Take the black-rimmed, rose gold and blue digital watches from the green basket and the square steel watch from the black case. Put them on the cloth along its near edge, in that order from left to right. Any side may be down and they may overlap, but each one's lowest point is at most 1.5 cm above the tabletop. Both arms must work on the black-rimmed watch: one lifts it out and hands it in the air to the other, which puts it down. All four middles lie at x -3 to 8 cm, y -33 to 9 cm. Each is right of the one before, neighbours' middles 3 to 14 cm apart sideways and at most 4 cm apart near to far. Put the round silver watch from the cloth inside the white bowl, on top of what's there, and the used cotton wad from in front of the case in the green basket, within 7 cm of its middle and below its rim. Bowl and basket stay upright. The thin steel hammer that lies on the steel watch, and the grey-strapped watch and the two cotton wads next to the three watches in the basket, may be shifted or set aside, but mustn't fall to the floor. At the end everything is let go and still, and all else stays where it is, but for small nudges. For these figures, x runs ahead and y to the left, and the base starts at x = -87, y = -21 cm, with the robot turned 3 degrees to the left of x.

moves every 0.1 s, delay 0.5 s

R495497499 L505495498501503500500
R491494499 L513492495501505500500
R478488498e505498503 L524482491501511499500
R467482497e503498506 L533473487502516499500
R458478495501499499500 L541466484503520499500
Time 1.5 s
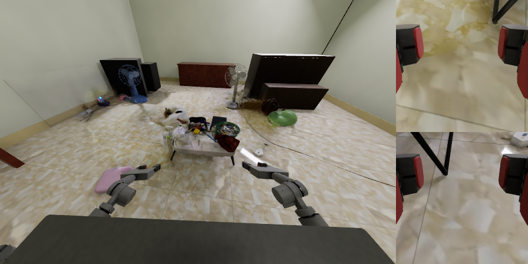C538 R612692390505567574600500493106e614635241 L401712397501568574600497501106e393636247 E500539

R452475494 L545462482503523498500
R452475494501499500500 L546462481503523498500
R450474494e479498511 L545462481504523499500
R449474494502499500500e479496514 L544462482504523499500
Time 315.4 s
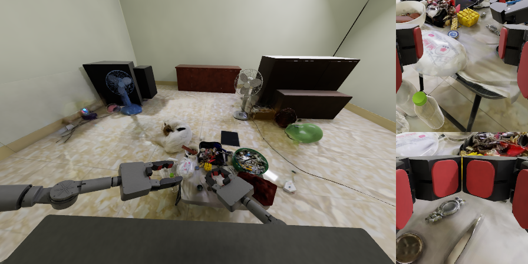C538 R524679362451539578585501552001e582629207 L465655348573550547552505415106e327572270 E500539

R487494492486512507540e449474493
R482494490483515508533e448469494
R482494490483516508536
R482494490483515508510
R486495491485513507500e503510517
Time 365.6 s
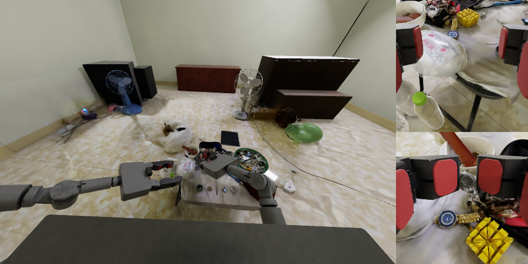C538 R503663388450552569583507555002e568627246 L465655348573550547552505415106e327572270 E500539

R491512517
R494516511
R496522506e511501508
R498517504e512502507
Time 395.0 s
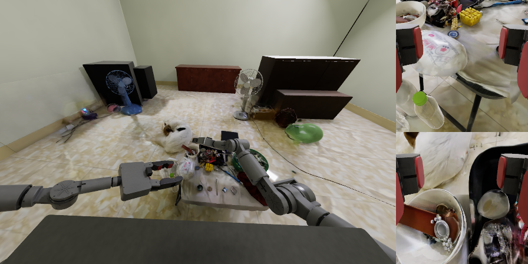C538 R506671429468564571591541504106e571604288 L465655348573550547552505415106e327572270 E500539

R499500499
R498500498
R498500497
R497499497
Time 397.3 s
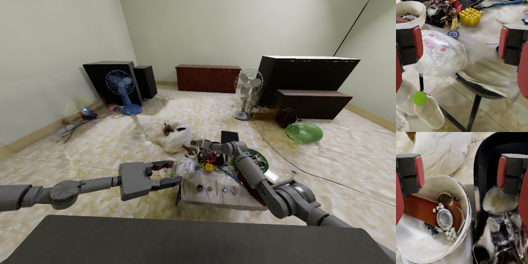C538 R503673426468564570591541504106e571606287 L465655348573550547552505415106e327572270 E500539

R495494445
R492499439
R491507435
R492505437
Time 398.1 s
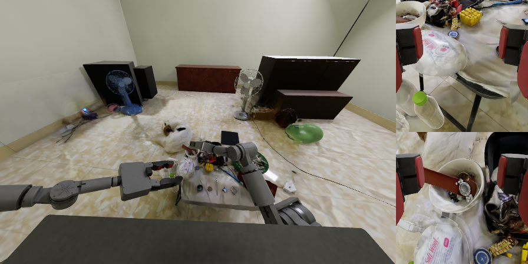C538 R502657403469563571591541504106e569618271 L465655348573550547552505415106e327572270 E500539

R501515483500495500500
R500506493e513504499
R500501498e507501504
hold
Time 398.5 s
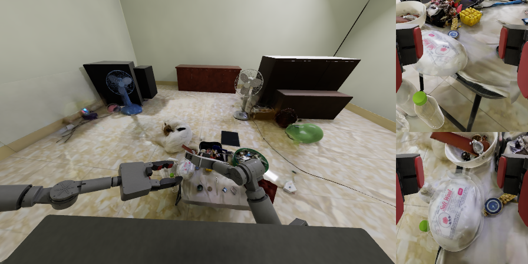C538 R497661379464563568591541510106e571627256 L465655348573550547552505415106e327572270 E500539

hold
hold
hold
R499505501
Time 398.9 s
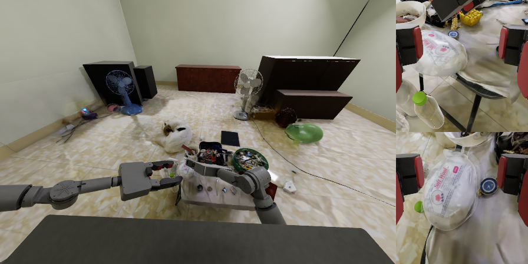C538 R497666372459563566590542515106e578631251 L465655348573550547552505415106e327572270 E500539

R499511502
R500517504
R499521504
R502516503
R504508503
R507504502e510501505
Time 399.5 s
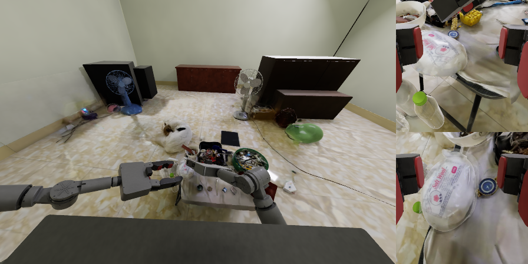C538 R498667373460563566590541515106e579631251 L465655348573550547552505415106e327572270 E500539

R508501501e511501505
R509501501
R508500501
R504496500
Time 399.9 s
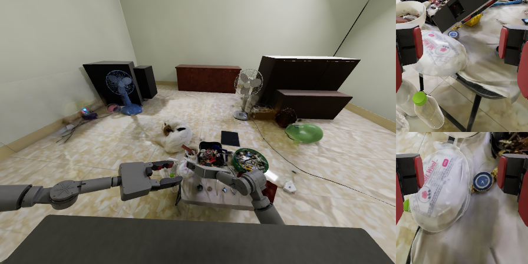C538 R498675374460563566590541515106e582632251 L465655348573550547552505415106e327572270 E500539

R500492500
R498486500
R497480500
R499476500
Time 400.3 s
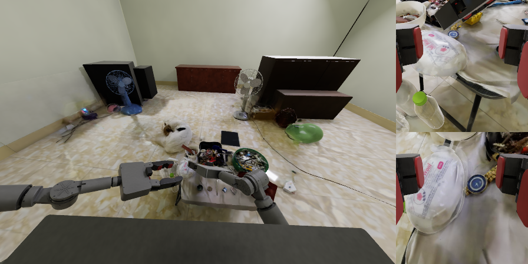C538 R500674375459563566590541516106e585632252 L465655348573550547552505415106e327572270 E500539

R502475500
R502481500
R501487500
R501494500
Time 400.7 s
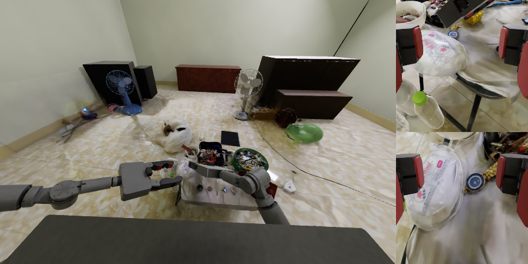C538 R501672374460564565590541515106e585632253 L465655348573550547552505415106e327572270 E500539

hold
hold
hold
R505498501
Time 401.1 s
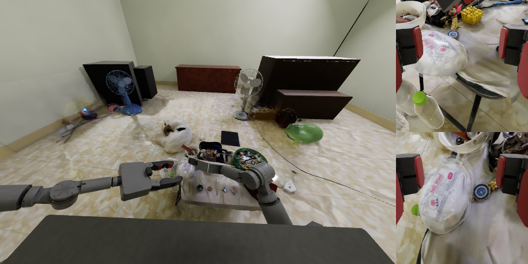C538 R501663374460564565590541515106e583630256 L465655348573550547552505415106e327572270 E500539

R511496502
R524492505
R537489508
R549490510500500498500
R556493511501500496500
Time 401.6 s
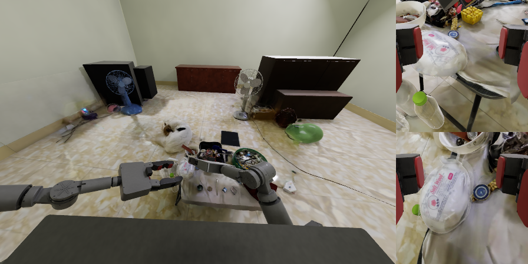C538 R502662374460564565590541515106e583630257 L465655348573550547552505415106e327572270 E500539

R559497512502500493500e517501500
R557501511503499491500e512501498
R558503511503499491500
R559504511502499491500
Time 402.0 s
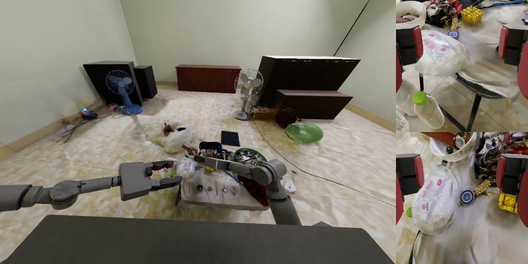C538 R514659376460564565590541515106e589631258 L465655348573550547552505415106e327572270 E500539

R558503511502499492500
R558503511503499491500e517500496
R559503512503499491500e514500494
R558505510503499491500
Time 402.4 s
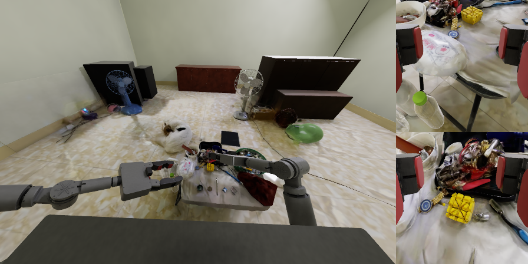C538 R539657382466565568594531517106e597631260 L465655348573550547552505415106e327572270 E500539

R559504511503499491500
R559504511503500491500
R559506511502500493500e516498493
R558511509501500495500e514498492
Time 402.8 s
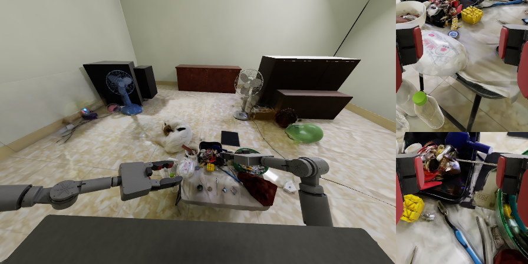C538 R564658386474567570597517520106e609630259 L465655348573550547552505415106e327572270 E500539

R550513507
R543513506
R529509504
R518506502
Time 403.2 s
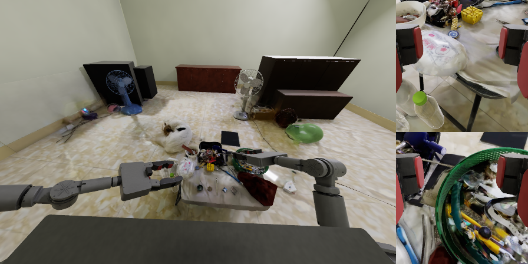C538 R588660389482567572598503522106e618629257 L465655348573550547552505415106e327572270 E500539

R508503501
R502501500e496501500
Re495501500
hold
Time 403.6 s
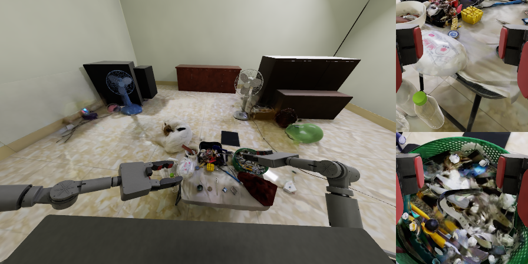C538 R608666392484567572598500521106e624628254 L465655348573550547552505415106e327572270 E500539

hold
hold
hold
R495497502500501498500
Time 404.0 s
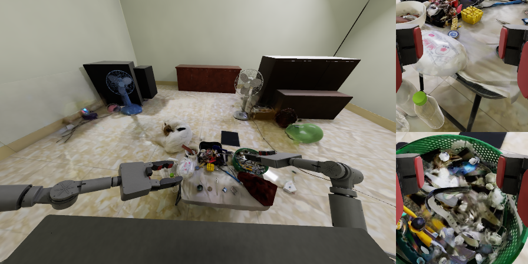C538 R611667392484567572598500521106e625628253 L465655348573550547552505415106e327572270 E500539

R490494503500502497500
R478487507499505493500
R468482510498507489500
R460485513499510484500
R457493513498513482500e423490534
R460500511498511483500e425486526
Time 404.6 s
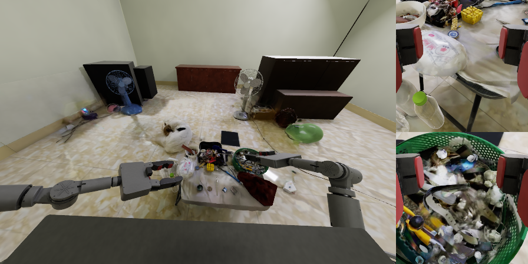C538 R611667392486568572598499519106e623628255 L465655348573550547552505415106e327572270 E500539

R468502510499510485500
R480503507499507490500
R487500505500504494500
R494499502500502497500
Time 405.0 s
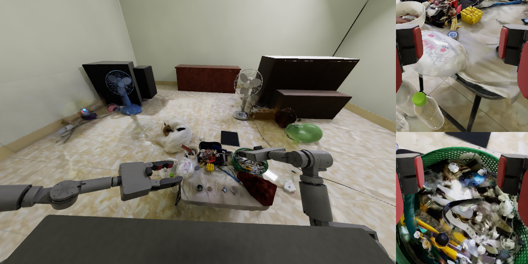C538 R596662397508571570598482508106e607627267 L465655348573550547552505415106e327572270 E500539

R498498501
hold
hold
hold
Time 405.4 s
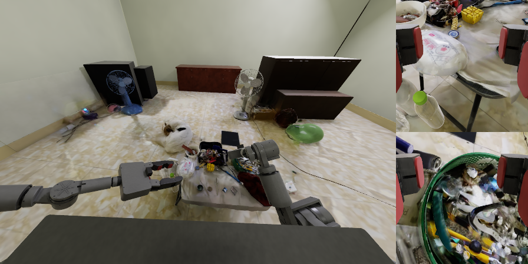C538 R584664400528570566593464498106e585621276 L465655348573550547552505415106e327572270 E500539

R501505500
R501510501
R501515502
R502521501
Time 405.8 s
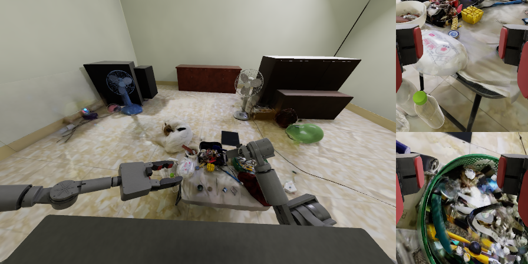C538 R584664401531569565593463496106e583620277 L465655348573550547552505415106e327572270 E500539

R502518501
R502514501
R500507500
hold
hold
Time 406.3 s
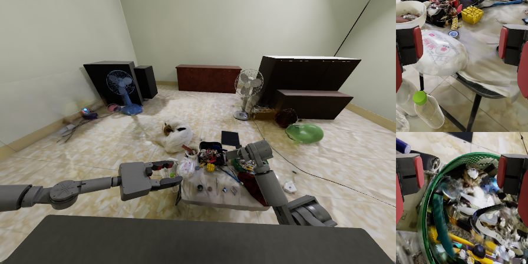C538 R584668402531569566593463496106e583621276 L465655348573550547552505415106e327572270 E500539

hold
R502500500
R503500499
R504500498
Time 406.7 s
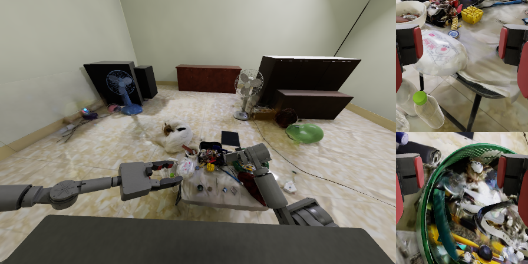C538 R585673402531569566593463496106e584622274 L465655348573550547552505415106e327572270 E500539

R503500499
R503500499
R503500499
R504500499
R504500498
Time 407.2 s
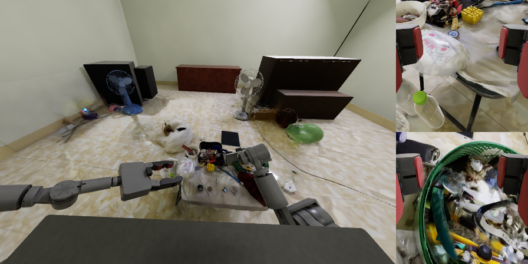C538 R585674401531569566593463496106e585622274 L465655348573550547552505415106e327572270 E500539

R502500498
R502500499
R503499499
R504500498
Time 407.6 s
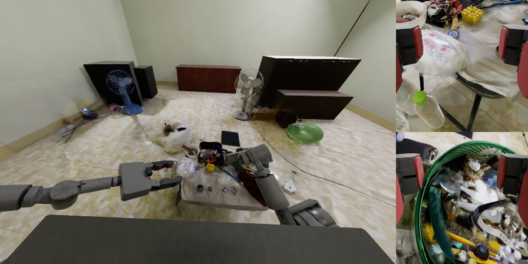C538 R586674401531569566593462496106e585623273 L465655348573550547552505415106e327572270 E500539

R504500498
R503500499
R503500499
R504500498
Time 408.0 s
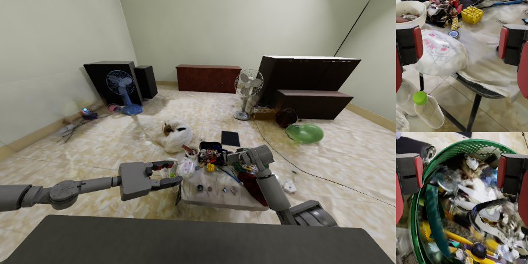C538 R587674401531569566593462496106e586624273 L465655348573550547552505415106e327572270 E500539

R504501498
R504501498
R502500499
hold
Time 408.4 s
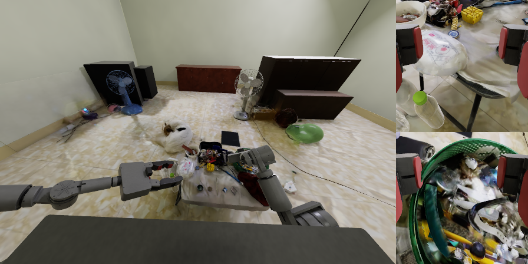C538 R588673400530569566593463496106e587624272 L465655348573550547552505415106e327572270 E500539

hold
hold
R502500499
R504500498
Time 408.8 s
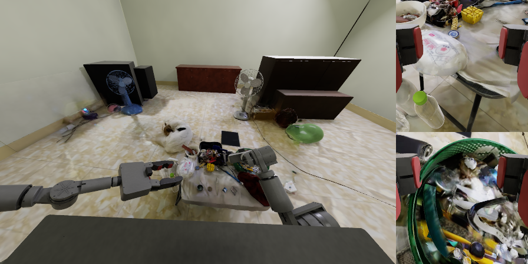C538 R589673400530569566593463496106e588624272 L465655348573550547552505415106e327572270 E500539

R504500498
R504500499
R504500499
R504500499
R504500498
R503500498
R502500499
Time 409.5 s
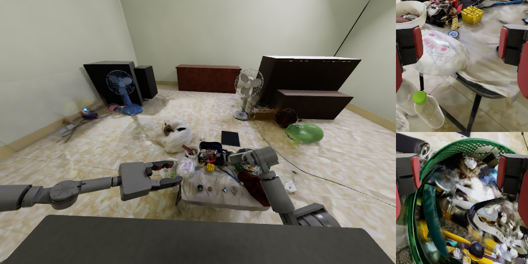C538 R590673399530569566593463496106e589625271 L465655348573550547552505415106e327572270 E500539

hold
hold
hold
R495498501
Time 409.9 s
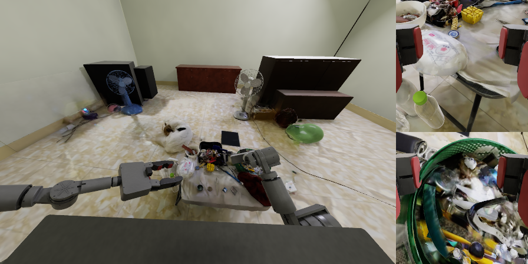C538 R592673399530569566593463496106e590625271 L465655348573550547552505415106e327572270 E500539

R490497501
R489489501
R489482501
R494471500
R498461498
R508457493501497503500
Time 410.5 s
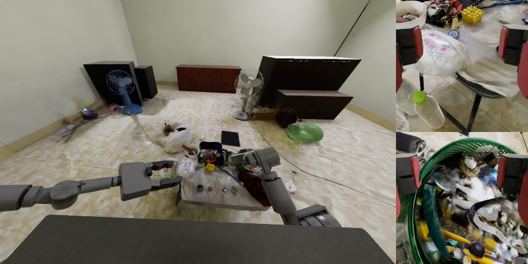C538 R592674398530569566593463496106e589625271 L465655348573550547552505415106e327572270 E500539

R518459487502494506500e511503497
R529464478502492508500e523509489
R537469472502490510500
R538476469502489510500
